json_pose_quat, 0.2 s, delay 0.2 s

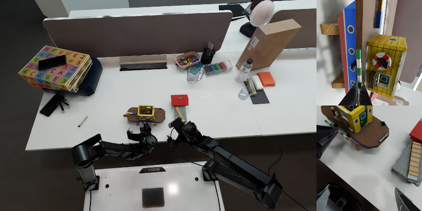R 209 -140 121, 59 44 -68, 59 -81 -1, 87. L 279 9 75, 93 -9 -36, 36 -1 93, 4. Camera -124 -36 981, 50 -3 -87, -7 -100 -1
{"right": {"position": [0.209, -0.140, 0.121], "rotation": [0.127, -0.872, -0.283, -0.380], "gripper": 0.087}, "left": {"position": [0.279, 0.009, 0.075], "rotation": [0.424, 0.603, 0.563, 0.375], "gripper": 0.004}}

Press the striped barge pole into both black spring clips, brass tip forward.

{"right": {"gripper": 0.088}, "left": {"position": [0.276, 0.008, 0.066], "rotation": [0.412, 0.619, 0.556, 0.371], "gripper": 0.000}}
